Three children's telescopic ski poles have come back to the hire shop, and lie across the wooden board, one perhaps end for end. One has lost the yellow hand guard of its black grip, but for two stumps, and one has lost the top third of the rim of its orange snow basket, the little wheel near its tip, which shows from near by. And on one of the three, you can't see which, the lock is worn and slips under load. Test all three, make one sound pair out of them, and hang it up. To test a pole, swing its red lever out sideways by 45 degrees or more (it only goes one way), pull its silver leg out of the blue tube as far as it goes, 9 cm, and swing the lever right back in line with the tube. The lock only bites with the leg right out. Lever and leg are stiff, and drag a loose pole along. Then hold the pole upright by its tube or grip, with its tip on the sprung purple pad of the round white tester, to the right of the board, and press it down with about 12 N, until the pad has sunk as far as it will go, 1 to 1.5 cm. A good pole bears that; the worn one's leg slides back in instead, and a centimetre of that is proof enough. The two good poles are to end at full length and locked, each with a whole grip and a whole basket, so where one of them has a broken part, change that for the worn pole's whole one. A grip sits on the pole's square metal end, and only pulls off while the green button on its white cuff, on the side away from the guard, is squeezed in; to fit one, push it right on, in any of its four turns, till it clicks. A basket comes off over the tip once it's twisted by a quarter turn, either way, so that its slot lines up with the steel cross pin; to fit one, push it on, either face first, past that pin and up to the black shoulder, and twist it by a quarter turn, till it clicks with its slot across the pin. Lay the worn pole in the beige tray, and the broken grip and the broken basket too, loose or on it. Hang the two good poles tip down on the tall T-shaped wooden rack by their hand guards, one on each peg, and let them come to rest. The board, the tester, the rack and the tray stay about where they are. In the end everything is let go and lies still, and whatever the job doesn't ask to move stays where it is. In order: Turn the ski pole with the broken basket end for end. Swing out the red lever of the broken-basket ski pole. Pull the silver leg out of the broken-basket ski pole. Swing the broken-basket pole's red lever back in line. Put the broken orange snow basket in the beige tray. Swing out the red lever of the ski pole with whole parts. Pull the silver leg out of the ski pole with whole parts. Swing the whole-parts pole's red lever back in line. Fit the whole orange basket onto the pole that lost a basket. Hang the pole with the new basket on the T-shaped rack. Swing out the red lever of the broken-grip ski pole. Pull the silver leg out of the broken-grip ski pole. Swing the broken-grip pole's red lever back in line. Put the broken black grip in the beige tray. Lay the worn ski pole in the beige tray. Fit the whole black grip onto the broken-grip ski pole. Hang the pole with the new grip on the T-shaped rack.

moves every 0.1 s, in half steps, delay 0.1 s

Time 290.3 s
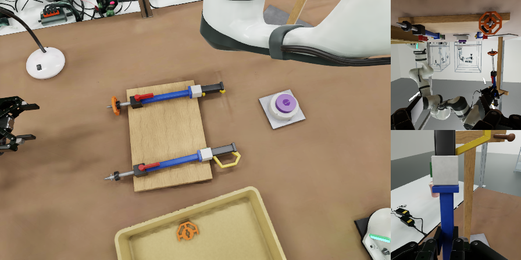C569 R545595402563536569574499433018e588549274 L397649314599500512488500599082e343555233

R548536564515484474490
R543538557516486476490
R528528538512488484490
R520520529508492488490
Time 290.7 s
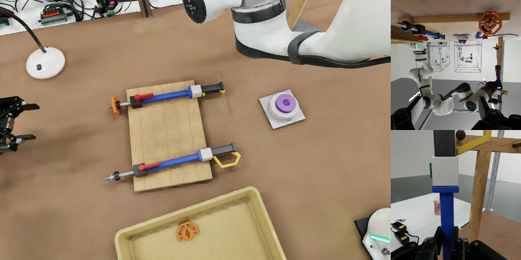C569 R555603414561517578580491440018e588550277 L397649314599500512488500599082e343555233

R506504514504496493490
R500500506
hold
hold
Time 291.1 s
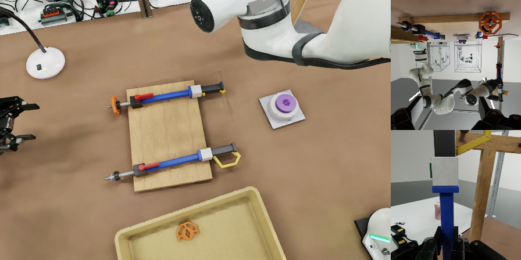C569 R556604417559513579580489442018e587551278 L397649314599500512488500599082e343555233

hold
hold
hold
hold
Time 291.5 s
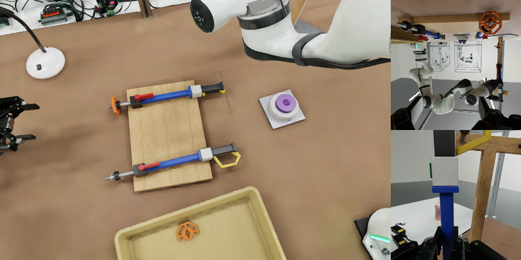C569 R556604417559512580580489442018e587551278 L397649314599500512488500599082e343555233

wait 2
R511498518
R521494537500502500490
R530496553
R530500553
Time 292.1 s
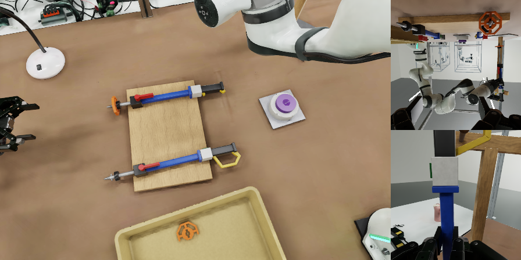C569 R559603420560512579580489441018e588551279 L397649314599500512488500599082e343555233

R528504544
R527502542
R520512531
R514524520
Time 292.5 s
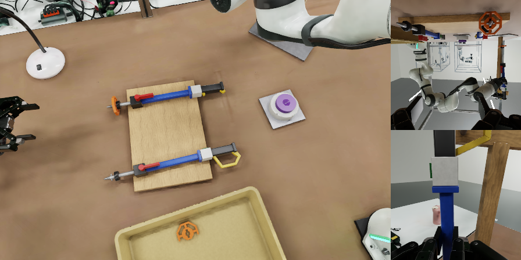C569 R566604430560512579580489441018e589554284 L397649314599500512488500599082e343555233

R506532505
R504530498
R501516499
hold
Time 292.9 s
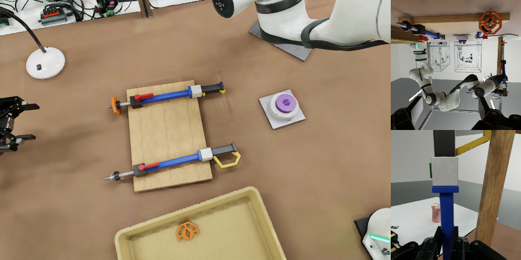C569 R568610431560512579580489441018e588556286 L397649314599500512488500599082e343555233

R497496500
hold
hold
hold
R500500500500500500529 L528506517497498516460
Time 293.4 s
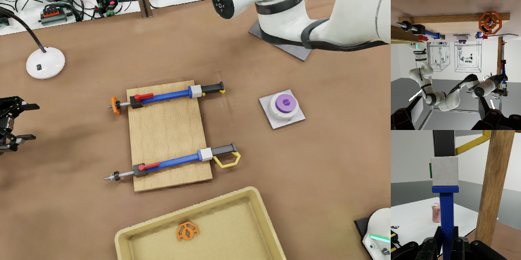C569 R568610431560512579580489441018e588556286 L397649314599500512488500599082e344554233

R500500500500500500529 L557512532495498530460
R499500499499500501529 L597514551493498547460
R497502497499500501521 L608518556490496553460
R478500470499500501512 L605524559491494556467
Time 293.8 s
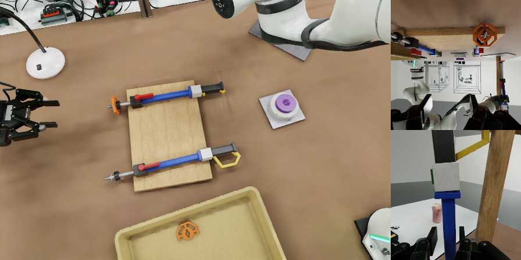C569 R568609431560512579580489441035e588556286 L408651320597520512488501599059e353549232

R460494446 L601522558492494554478
R438492416500502503500 L598524558492494554488
R434494406499504504500 L600524559491496556500
R434516417491508513500 L596524558492496554500
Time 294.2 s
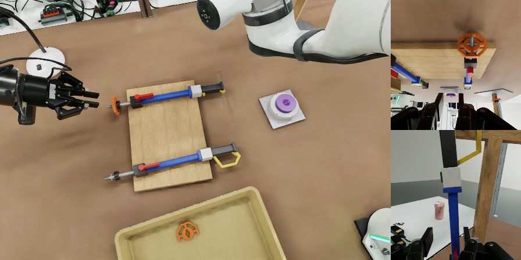C569 R558608419560513579580490441048e587553280 L433657333578562513483501599026e373543232

R435530429486512522500 L591524560490496553500
R430546440481516534500 L572524551491496543500
R423558439477520541500 L558518543492498539500
R415566436473522543500 L534510531495498527500
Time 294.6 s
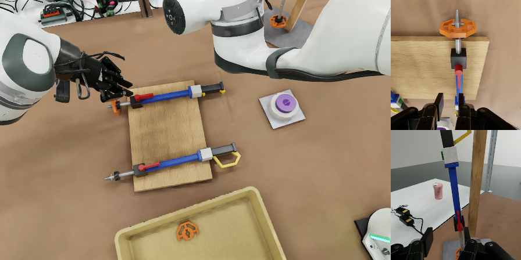C569 R543615403562533571576499435048e584554277 L452661344552585510480501598026e389547237

R415566436473522543500 L528506520496498520500
R414566434473522546500 L510504509498498509500
R414566434473522546500 L497504503
R414564434473522546500 L496498499
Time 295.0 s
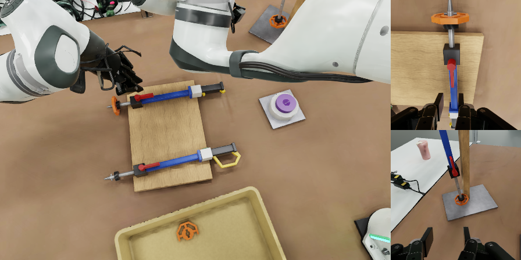C569 R527627391557561555565507425048e580560280 L457663348541591508479500598026e396552240

R414566434474522544500
R412568433474522544500 L503498497
R411566434473522546500
R413564436473522546500
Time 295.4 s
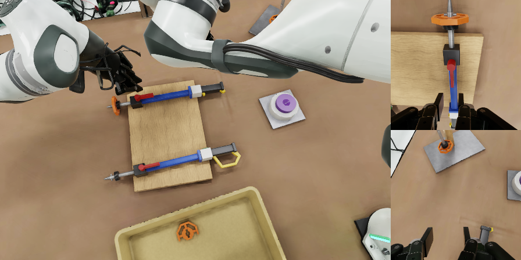C569 R506642374536588530547511412048e579566284 L457663348541591508479501598026e396551240

R412564433473520546500
R417562434474520544500
R423560437477520541500
R439546451481516534500
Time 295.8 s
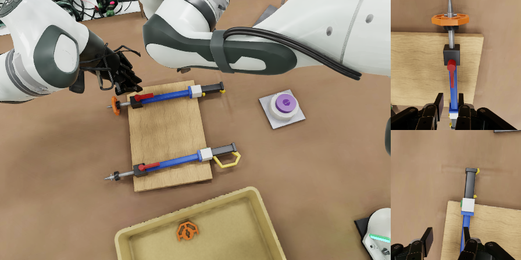C569 R488656360508599509530506405048e580567287 L457663348541591508479501598026e396551240

R449536458483512528500
R464524471488508519500
R475518480492506515500
R488508489496504507500
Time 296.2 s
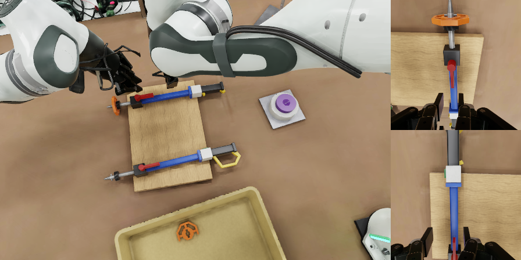C569 R478663353490600499522501402048e582566289 L456663348541591508479501598026e396551240

R497502495
R501496499
hold
hold
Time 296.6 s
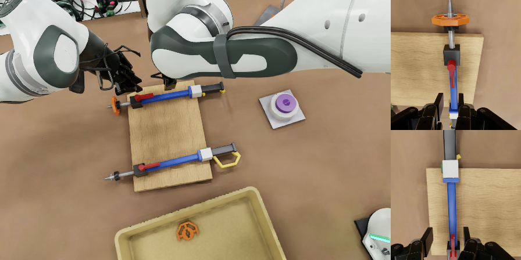C569 R477663352488599498521501402048e582566289 L456663348541591508479501598026e396552240

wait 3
R503524500 L510528501
R505548497 L520556502
R503570500 L529572507
R500570500500498500500 L530566511
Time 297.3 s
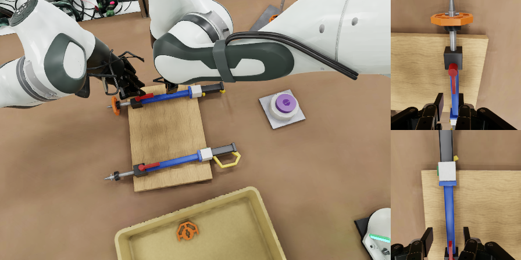C569 R478670351489599497520500402048e581568289 L459670347541591508479501598026e398554242

R496558502 L523542510
R493550502 L516532509
R492538503 L509516505
R495530503 L504504504
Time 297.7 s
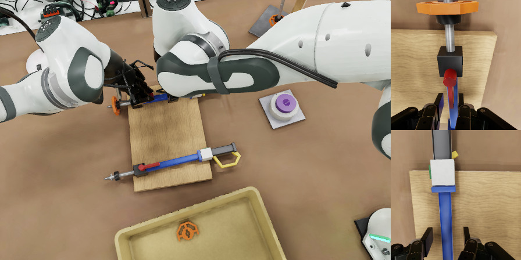C569 R478682351489599497521499402048e579573291 L463679348541591508479501598026e401560246

R496514504501498501460
R497506503501498501460
R499502501501500501460
R499502501500500500464
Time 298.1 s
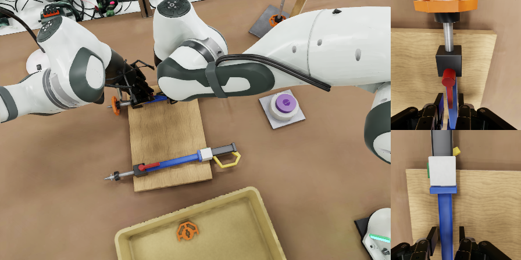C569 R477685351488599497522500402030e579575291 L463679349541591508479500598026e401561246

R499500501500500500474
R500500500500500500481
R500500500500500500481
R500500500500500500481
L497500519
L495500536
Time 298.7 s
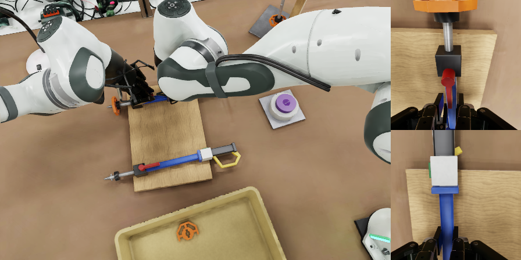C569 R477685351488599497522500402018e579575291 L463679349541591508479501598026e401561246

L487502542
L481502539
L476500530
L477500523
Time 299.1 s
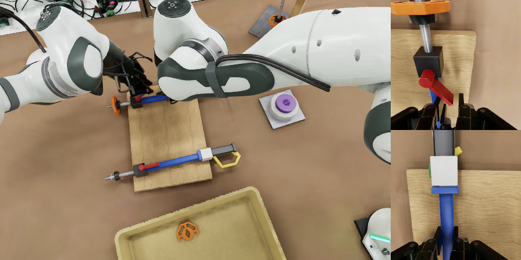C569 R477685351488599497522500402018e579575291 L461679355542591508479501598026e400566249

L487500512
L492502506
L497480503
L499458501
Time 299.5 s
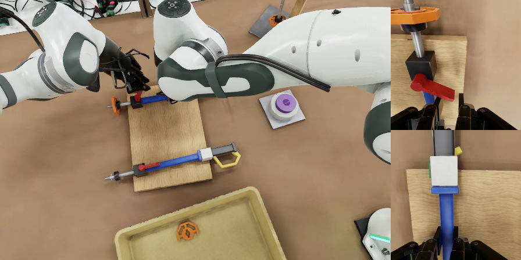C569 R477685351488599497522500402018e579575291 L459679358542591508479501598026e400566250

L490456491500500506500
L480476480498500511500
L452500460496500523500
L433500449495500530500
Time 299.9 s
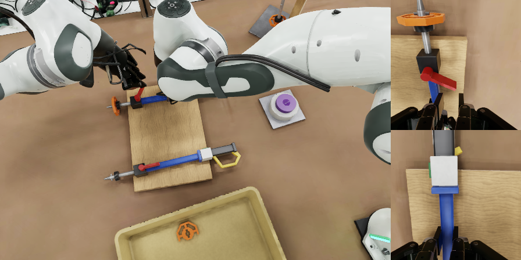C569 R477685351488599497522500402018e578575291 L456672356537593507479500598026e400561246

L427494443493500532500
L437496447495500527500
L457516464496500520500
L472528478499498513500
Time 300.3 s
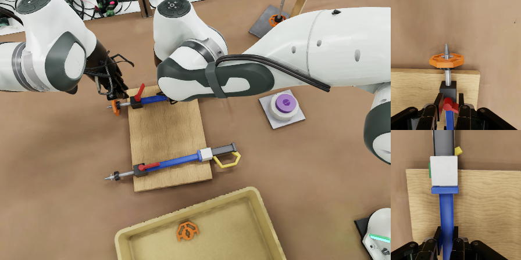C569 R477685351488599497522500402018e578575291 L443673346518598503480501598026e402555241

L488544492500498506500
L494558498
L501552501
L503538503
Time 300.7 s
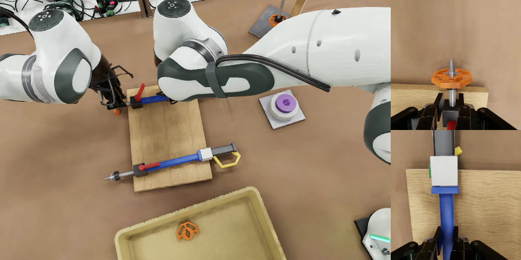C569 R477685351488599497522500402018e578575291 L440682343514599503479500598026e403556242

L503514503500500500474
L500506503500500500474
L500500503500500500477
L500500500500500500488
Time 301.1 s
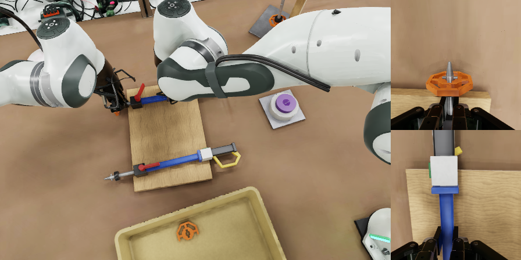C569 R477685351488599497522500402018e578575291 L440686344514599503479500598012e404559243

L500500500500500500489
L500500500500500500489
L473498495500500500489
L447498490
L423500485
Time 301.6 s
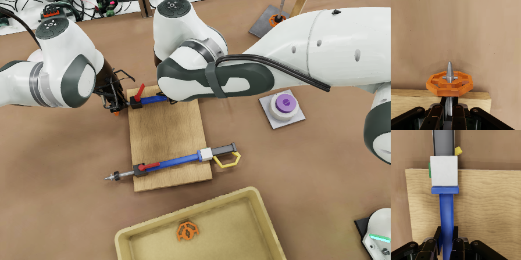C569 R477685351488599497522500402018e578575291 L439686343514599502479501598011e403558243

L418500484
L428500484
L433498486
L446498489e471484493
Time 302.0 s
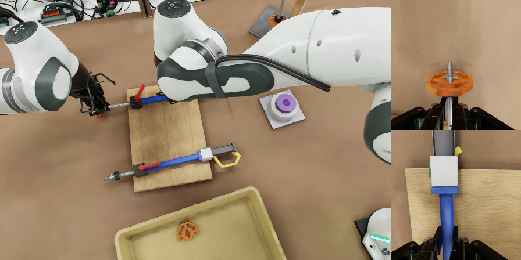C569 R477685351488599497522500402018e579575291 L424686340514599502479501598011e398554241

L457498491e474488496
L479498497
L490498499
L493500499
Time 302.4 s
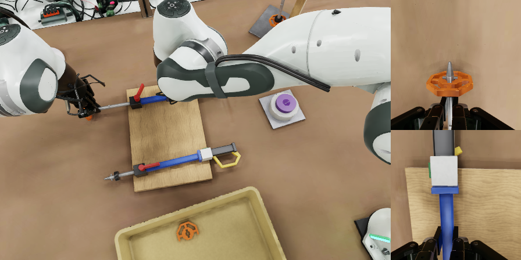C569 R477684351488599497522500402018e578575291 L418686339514599502479501598011e395552241

L493500499
L491500498
L491500498
L490498499
L490498499
L490498499500500503540
L490498499500500503540
L490496499501500501540
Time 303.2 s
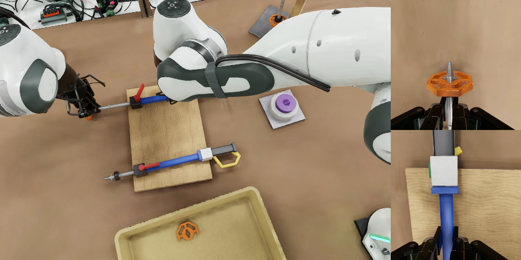C569 R477685351488599497522500402018e579575291 L418686339514599503479500598016e395552241

L496496496500500500535
L513488501502500489525
L536476511504502474515
R494500498 L550468515506502466506
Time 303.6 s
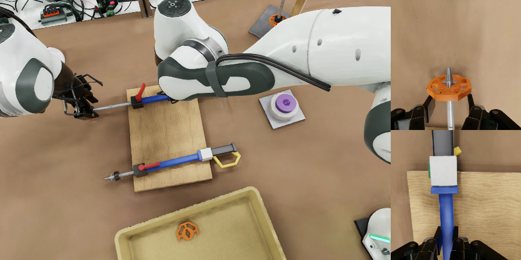C569 R478685351489599497522500402018e579575291 L418684339518598504479500598053e393551240

R494500498 L548470513506500466500
R494500498 L556478515507500474500
R496500499 L563484516507500480500
L578494521504500490500
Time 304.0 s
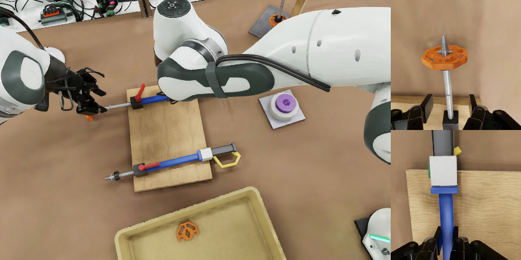C569 R477685351489599497522500402018e578575291 L428679342538592508479500598056e388551241

L582502525
L585504528
L585502525
L571500520
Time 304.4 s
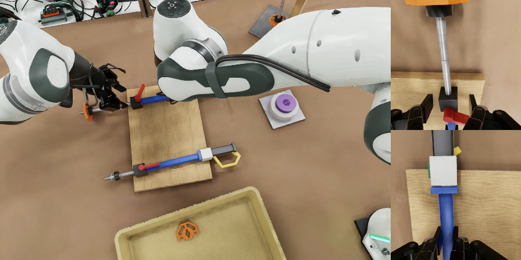C569 R477685351488599497522500402018e578575291 L444679346541591508479500598056e393555243

L565502517
L556502507
L551502500
L544498483
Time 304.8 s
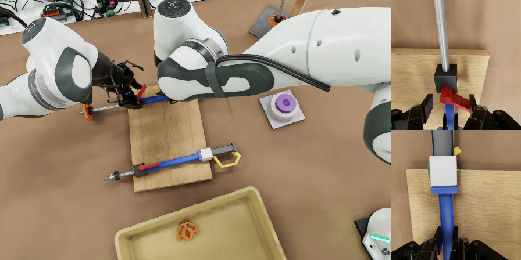C569 R477685351488599497522500402018e578575291 L455679348541591508479500598056e397559245

L541498472
L532498467
L528498469
L517498483
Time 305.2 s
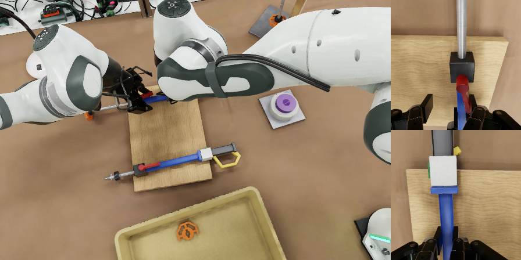C569 R477685351488599497522500402018e578575291 L462679343540591509479500598056e400557243

L514498494
L510498498
L510498498
L510498498
L510498498
L508498497
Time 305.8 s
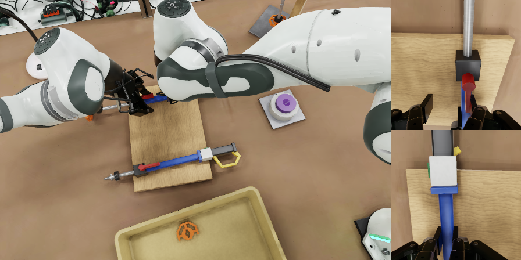C569 R477685351488599497522500402018e578575291 L463679342540591509479500598056e400556243

L507498498
L504498498
L504500498
L499464504
L495430509499498499500
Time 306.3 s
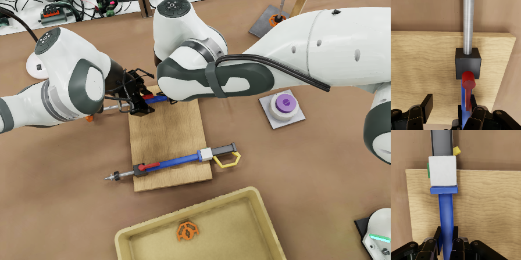C569 R477685351488599497522500402018e578575291 L463679342541591509479500598056e401556243

L471402512
L445408510500498506500
R503466497 L422422506499498507500
R504430498 L415422502499500507500
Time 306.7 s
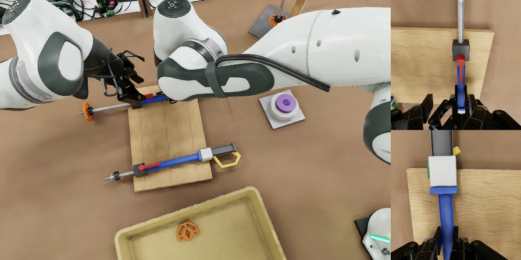C569 R477684351488599497522500402018e579574291 L458660344541591508478501598056e397548236

R520386496504498493490 L414430501
R535374494506496487490 L424442502500500506500
R553382491513494479490 L449464500
R560390492514492475490 L463474502
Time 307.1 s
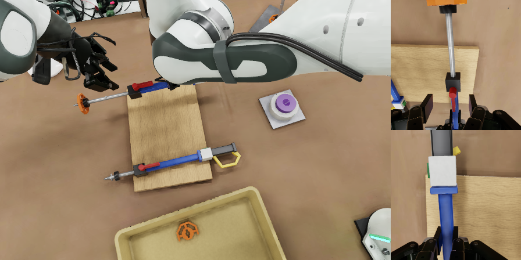C569 R481662351494600501524502403018e582564286 L443646344538592508479501598056e392542230

R570394493517490472490 L477490501
R570392493517490472490 L485498502
R583400494519490469490 L493502502
R590406492521488465490 L493502505
